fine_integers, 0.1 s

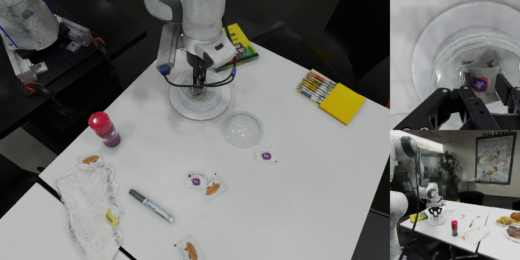R 506 216 47, -2 0 -100, -59 81 1, 36. Camera 801 -134 653, -30 34 -89, 74 67 1
50581,21627,4660,9710,-29689,-151,3642

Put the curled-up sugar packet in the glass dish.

50968,21760,4238,9650,-29775,-98,4
